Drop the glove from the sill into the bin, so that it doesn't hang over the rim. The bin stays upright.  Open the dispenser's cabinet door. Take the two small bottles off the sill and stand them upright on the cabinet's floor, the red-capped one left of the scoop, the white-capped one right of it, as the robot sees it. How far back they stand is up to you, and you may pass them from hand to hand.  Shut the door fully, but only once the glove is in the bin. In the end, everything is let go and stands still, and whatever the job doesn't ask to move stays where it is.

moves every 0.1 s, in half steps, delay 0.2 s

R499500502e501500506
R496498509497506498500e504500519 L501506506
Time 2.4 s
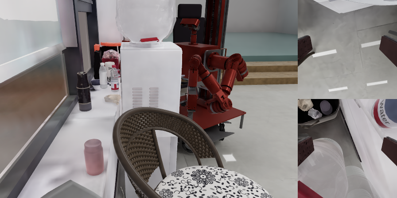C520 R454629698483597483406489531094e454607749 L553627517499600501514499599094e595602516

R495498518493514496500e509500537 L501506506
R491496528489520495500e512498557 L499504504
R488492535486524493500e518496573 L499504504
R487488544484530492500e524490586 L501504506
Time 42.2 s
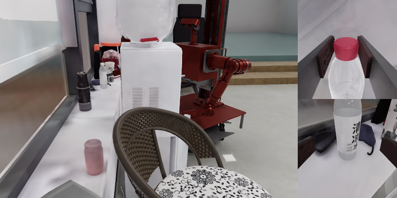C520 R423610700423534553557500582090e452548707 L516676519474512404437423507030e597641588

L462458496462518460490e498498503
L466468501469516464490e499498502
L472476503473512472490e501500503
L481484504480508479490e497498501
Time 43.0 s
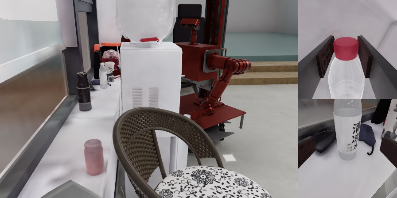C520 R423610700423534553557500582090e452548707 L505665518457491410417464543030e597640589

hold
hold
R486506510 L500498500500498486490
R472510520 L501496498502498472490
R455516530 L501500498502500468490
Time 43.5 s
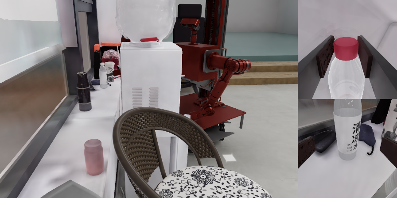C520 R423610701423534554557500582090e452548708 L504664518457492410416468543030e598641590

R443522538 L502506501503500463490e521510497
R447520536 L503514502504500466490e513508487
R456516533 L503522502504500469490
R458516530 L504536501502500475490
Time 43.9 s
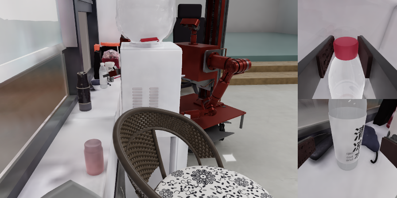C520 R412614708423534554557500582090e449548715 L504665518457505410410488542030e601642591

R462516527 L506546502501500484490e496502471
R467514524 L504544501500500493490e489502459
R472514520 L506540499
R486508510500500500460 L502522501500498500514
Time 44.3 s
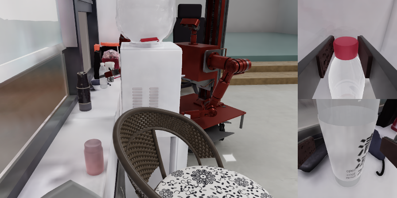C520 R404617714423534554557500582090e448548721 L506674519459512410409500542030e601642588

R495502504500500500460 L498502499499498502514e492498490
R500500500500500500469 L498498499497500501508e500500490
R500500500500500500483
R500500500500500500483
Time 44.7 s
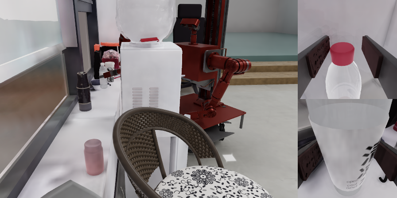C520 R402618715423534554557500582061e447549723 L505675519459510409409499541044e599642586

R500500500500500500483
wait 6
L500488500501500513500
L500476500502500526500
L500462500502498543500
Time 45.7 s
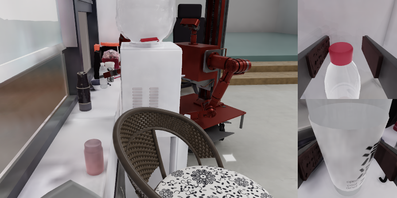C520 R402618715423534554557500582061e447549723 L505675519459510409409496541044e599642585

L500450500504496555500e490498469
L506456499504496558500e485496466
L510468500506498559500
L516482498508496556500
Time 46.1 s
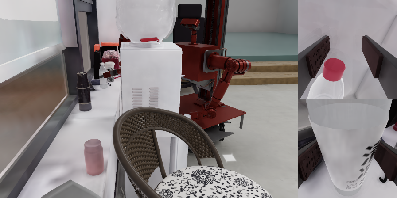C520 R402618715423534554557500582061e447549723 L506665519460496409417460538044e598641582

L520494499510496553500
L526508501511494551500
L531520501514492548500e460478499
L528524502521490543500e471484497
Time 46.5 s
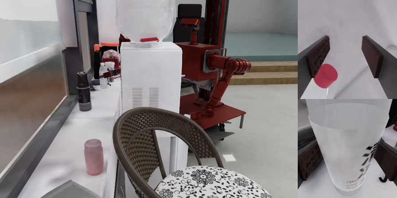C520 R402618715423534554557500582061e447549723 L511665518466487407440427532044e594640581

L527530499526492540500
L519526501526494530500
L512522503524494518500
L510522507523496513500
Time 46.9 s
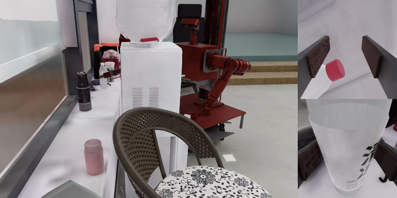C520 R402618715423534554557500582061e447549723 L516671519474496403463408514044e591638582

L509522508522496510500e515508486
L515536517533492512500e513506487
L520550528543488515500
L526552540541484518500
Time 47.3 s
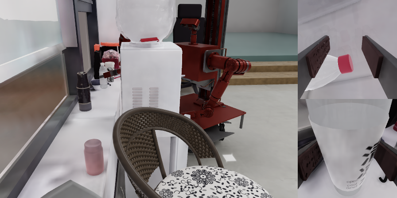C520 R402618715423534554557500582061e447549723 L519676520479513403473404493044e595640583

L529548546537482520500
L531532555529482522500e505502511
L532518560522480525500e503500507
R504480491500496500490 L531506557516480523500
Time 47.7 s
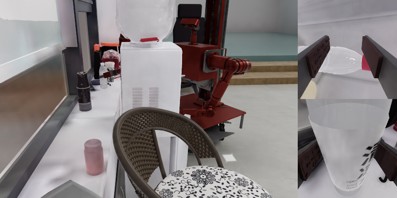C520 R402618715423534554557500582061e447548723 L525686530487536408490407465044e598641587

R509462480501492503490 L533498558512478522500
R522456452497484508490 L530486559507480522500
R534454431498476511490 L528478558504480519500e490496508
R543462415498468511490 L528466558504480519500e480492494
